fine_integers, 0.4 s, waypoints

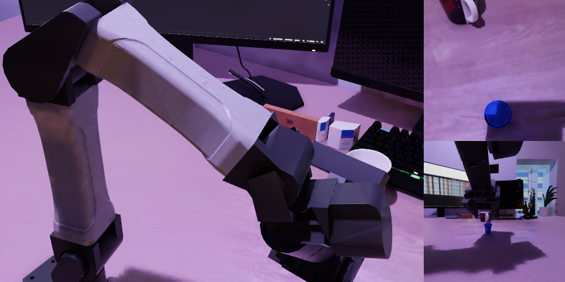R 152 -281 84, 72 -6 -69, -11 -99 -2, 53. Camera -336 -441 611, 70 47 -54, 56 -83 0
15248,-28085,8399,28664,-1670,12218,5346

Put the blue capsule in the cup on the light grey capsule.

20264,-29355,4176,28484,-1689,12075,5364
